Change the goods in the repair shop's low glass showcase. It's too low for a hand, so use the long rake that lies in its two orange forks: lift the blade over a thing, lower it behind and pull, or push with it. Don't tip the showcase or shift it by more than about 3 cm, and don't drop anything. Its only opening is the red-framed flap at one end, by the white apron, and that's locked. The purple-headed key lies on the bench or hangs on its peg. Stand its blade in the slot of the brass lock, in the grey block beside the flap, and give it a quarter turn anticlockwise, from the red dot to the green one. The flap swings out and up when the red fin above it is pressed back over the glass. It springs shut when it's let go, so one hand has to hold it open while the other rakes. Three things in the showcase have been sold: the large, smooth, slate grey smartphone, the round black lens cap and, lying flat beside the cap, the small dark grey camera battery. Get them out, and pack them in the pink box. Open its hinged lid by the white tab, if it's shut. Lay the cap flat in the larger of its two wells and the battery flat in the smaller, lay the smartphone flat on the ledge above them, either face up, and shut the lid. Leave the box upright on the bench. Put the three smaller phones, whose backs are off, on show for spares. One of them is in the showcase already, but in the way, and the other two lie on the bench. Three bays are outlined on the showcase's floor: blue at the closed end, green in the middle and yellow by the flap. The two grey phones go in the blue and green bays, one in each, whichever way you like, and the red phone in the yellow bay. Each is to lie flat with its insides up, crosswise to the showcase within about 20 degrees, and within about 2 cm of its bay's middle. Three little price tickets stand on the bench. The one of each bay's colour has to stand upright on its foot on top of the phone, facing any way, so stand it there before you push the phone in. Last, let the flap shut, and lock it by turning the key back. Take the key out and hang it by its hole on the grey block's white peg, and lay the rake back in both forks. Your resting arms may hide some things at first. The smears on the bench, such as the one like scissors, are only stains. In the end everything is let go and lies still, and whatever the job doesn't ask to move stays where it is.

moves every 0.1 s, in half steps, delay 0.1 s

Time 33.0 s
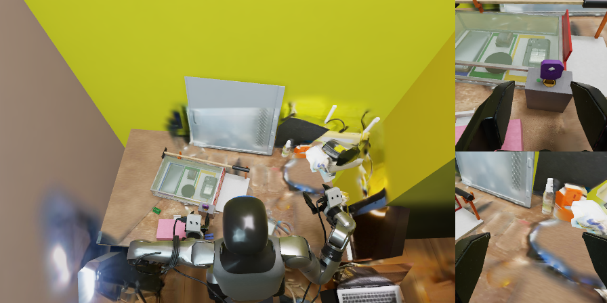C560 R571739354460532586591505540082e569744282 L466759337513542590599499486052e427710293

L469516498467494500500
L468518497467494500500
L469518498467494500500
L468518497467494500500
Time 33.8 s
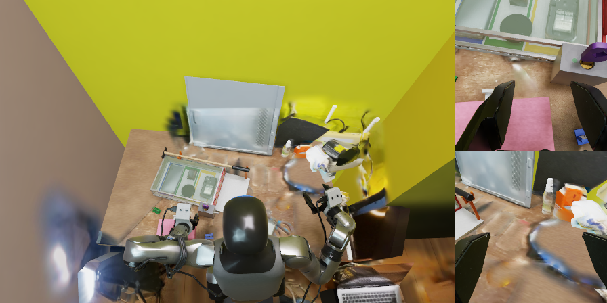C560 R571739354460532586591505540082e569744282 L455763337509572569599497491052e431693291

L464514499471494502500
L467512500474494502500
L471510502478494504500
L471506504481494504500
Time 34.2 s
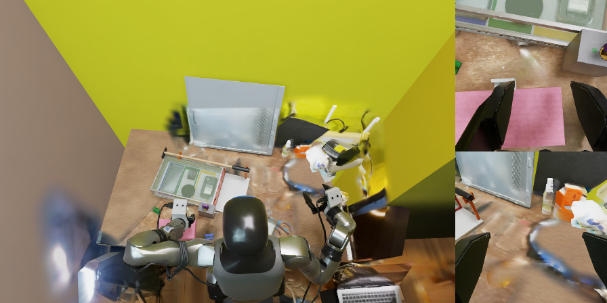C560 R571739354460532586591505540082e569744282 L452765336508581557600495492052e432690290

L474504505484496502500
L474504505484496502500
L476504505487496502500
L478502507488496501500
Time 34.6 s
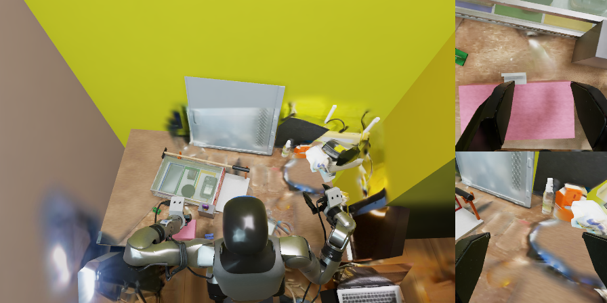C560 R571739354460532586591505540082e569744282 L448766336506588547600496494052e432691291

L480500507491496502500
L482502503491494502500
L481510492484494502500
L479512488484492502500
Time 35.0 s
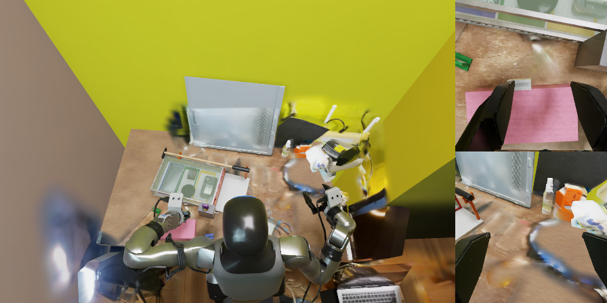C560 R571739354460532586591505540082e569744282 L447765338506589545600496493052e431693290

L477516482481492502500
L478516481481492502500
L480514487481492502500
L481510492484492502500
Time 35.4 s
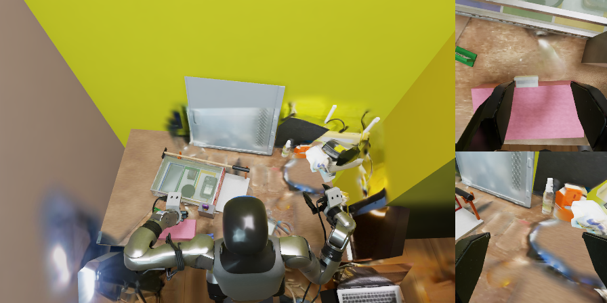C560 R571739354460532586591505540082e569744282 L444766338505592540600497494052e429698289

L483512490484492502500
L484518482480492503500
L485516484481494502500
L485512486481494502500
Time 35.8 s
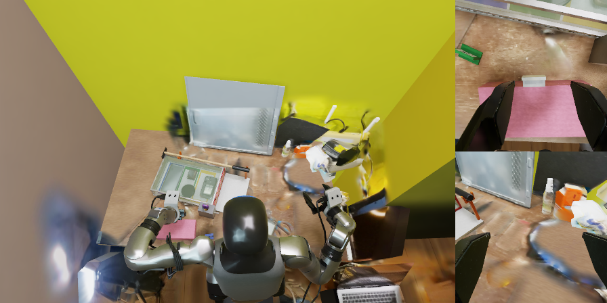C560 R571739354460532586591505540082e569744282 L442766338504593535600498495052e428701289

L488512487486494501500
L492506493490494500500
L496506491493496500500
L496502498496496501500
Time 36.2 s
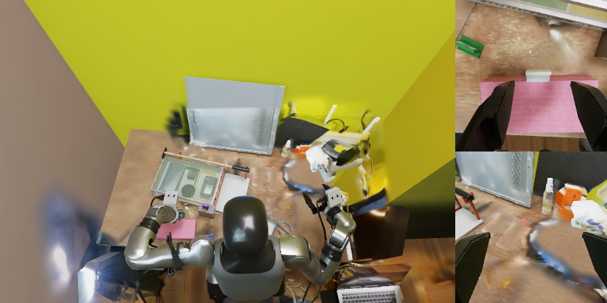C560 R571739354460532586591505540082e569744282 L441767337503595530600498497052e428703290

L496502498
L496498501
L496498501
L495496504e500488507
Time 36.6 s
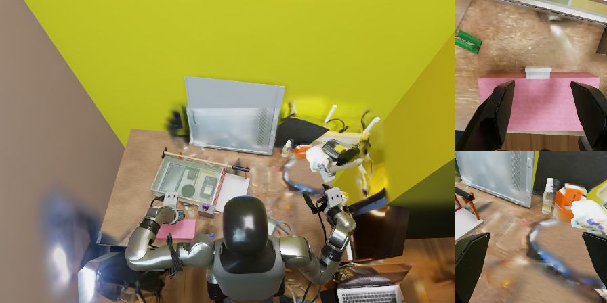C560 R571739354460532586591505540082e569744282 L441768336503596529600497497052e428705290

L495496506e500486507
L496494508e500486507
L497492512e500486507
L498490517e500486507
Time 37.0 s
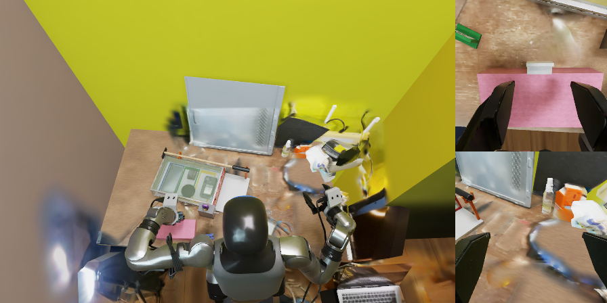C560 R571739354460532586591505540082e569744282 L440769335503596527600498498052e428705289

L498490514e500486507
L498494511e500488507
L499496506e499490506
L501498504e501490504
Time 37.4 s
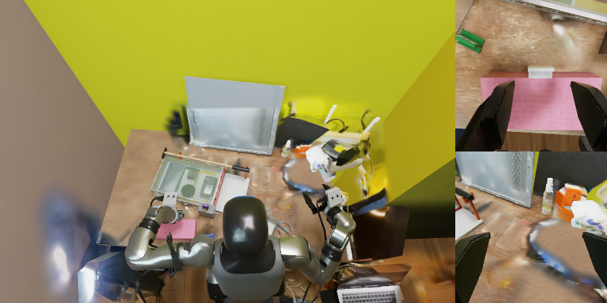C560 R571739354460532586591505540082e569744282 L440768336502596528600498498052e428704290

Le501490504
Le501490504
Le501490504
L500506503
L501514504
L500520503
L497520500
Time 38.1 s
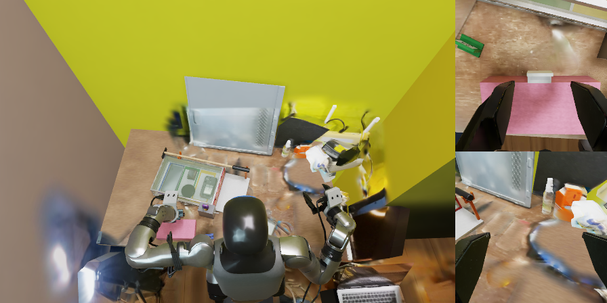C560 R571739354460532586591505540082e569744282 L440769337503596529600498498052e428703291

L497518500
L496516498
L497516500
L497514500
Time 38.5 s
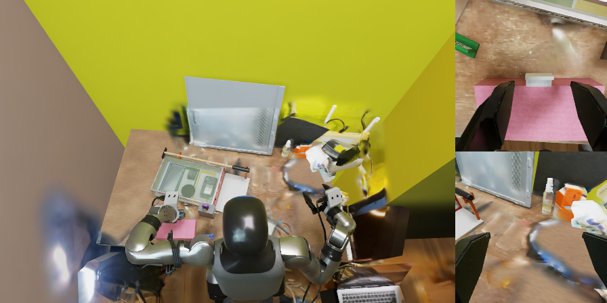C560 R571739354460532586591505540082e569744282 L441771338503596529600497498052e428702294

L498512501
L498512501
L497508500
L497510500
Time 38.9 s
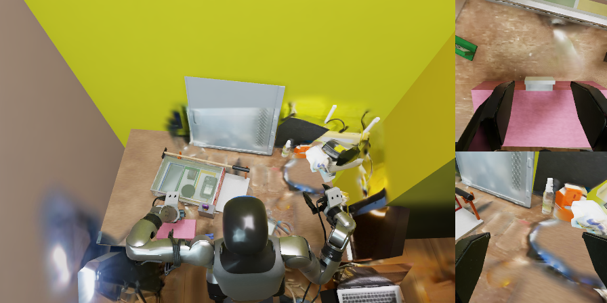C560 R571739354460532586591505540082e569744282 L441773338503596529600498498052e428701296

L496510498
L498512497
L499512498
L499512498
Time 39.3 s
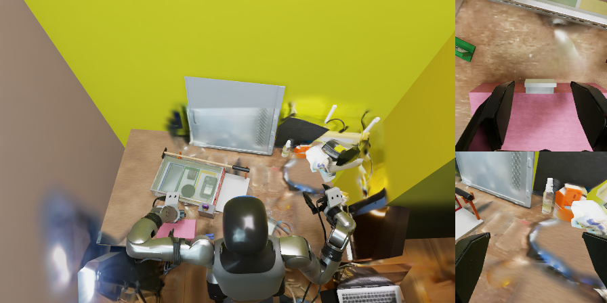C560 R571739354460532586591505540082e569744282 L440775338503596529600498498052e428700298

L497512500
L497512500
L496508498500498500460e498510497
L498504497500498500460e497510492
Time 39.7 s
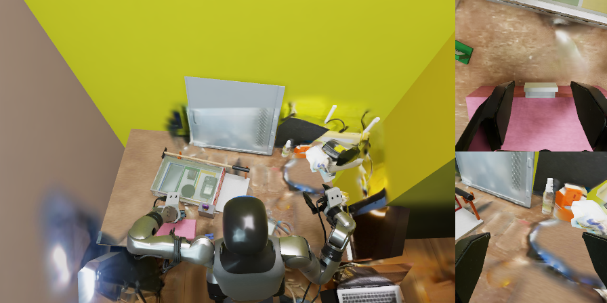C560 R571739354460532586591505540082e569744282 L440777338503596528600498498045e429700300

L498496504503500500462
L501492512504502502471
L499496506501500502471
L498500497498498501471
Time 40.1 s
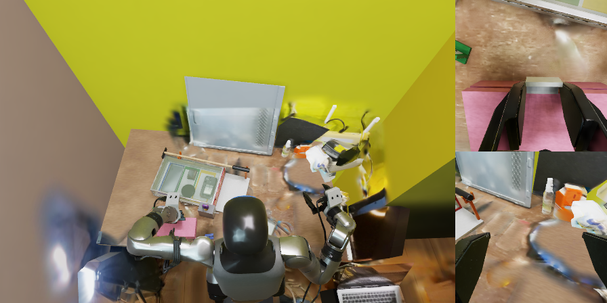C560 R571739354460532586591505540082e569744282 L441777339503596529600498498030e428701299

L496500495
L496502495
L496502495
L496502495
L496502495
L496502495
L496502495
L496502495
L496502495
L498502497
hold
L498500497
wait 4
L499488498516500501490
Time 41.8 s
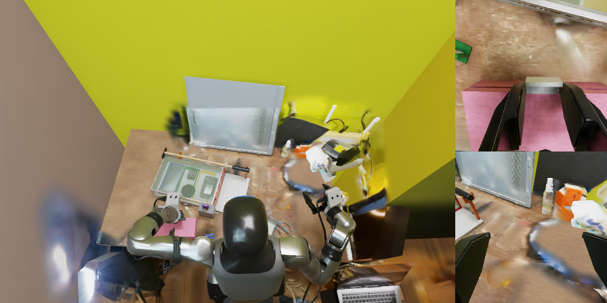C560 R571739354460532586591505540082e569744282 L440777339502596528600498499030e428701298

L499478496530500500490
L502470496543504500490
L509466498543508500490
L509466498544508502490
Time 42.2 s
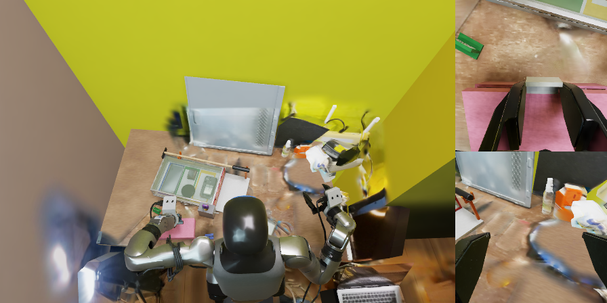C560 R571739354460532586591505540082e569744282 L439773337501590544600498502030e429702288

L510466497544508502490e517468462
L510464500547508502490e512452493
L512456506550508500490
L510454507554506499490
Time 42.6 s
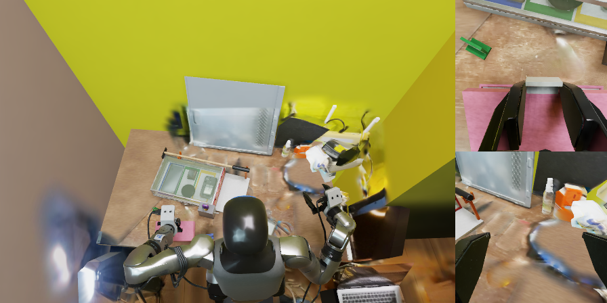C560 R571739354460532586591505540082e569744282 L439770333501578562600499500030e431698280

L510458500553504497490
L508466487549502498490
L505474474543502497490e475532574
L504472469545502496490
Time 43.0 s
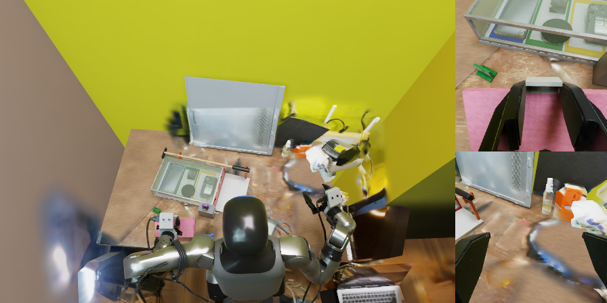C560 R571739354460532586591505540082e569744282 L440765333502556583600500497030e430699283

L502466473548500494490
L503476480531500494515
L502482489514500495515
L499488496504500499513
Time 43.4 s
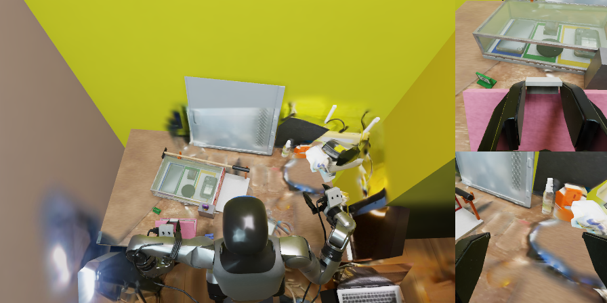C560 R571739354460532586591505540082e569744282 L440762330503536593600499497036e427709296

L499500488
L502504486
L502504489
L500504487
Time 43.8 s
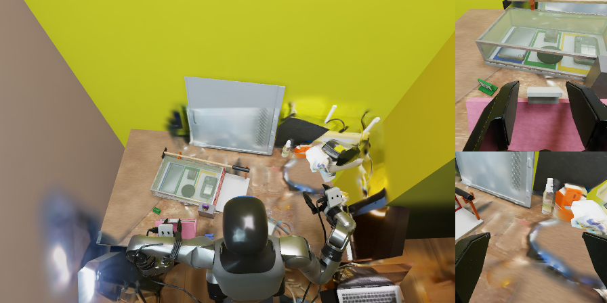C560 R571739354460532586591505540082e569744282 L440760331503534594600500497043e427709296

L500482473
L500460457
L504468462495500496500
L509490476494500495500
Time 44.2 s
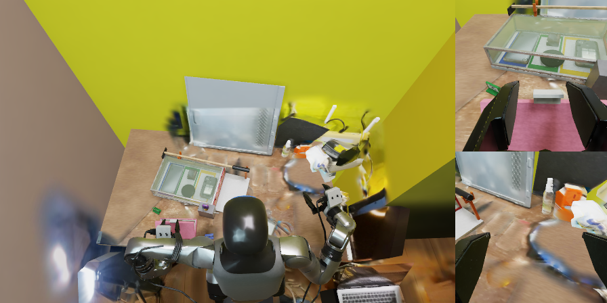C560 R571739354460532586591505540082e569744282 L439756328502533594600502497043e427705293

L508504484494500495500
L504504485493500498500
L502506486493500498500
L500506487493500498500
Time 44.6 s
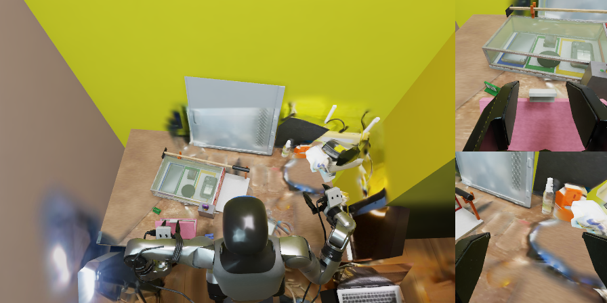C560 R571739354460532586591505540082e569744282 L440755327504533594600500496043e427704292

L499506486493498498500
L498506487494498499500
L499506486494498499500
L502504486493500498500
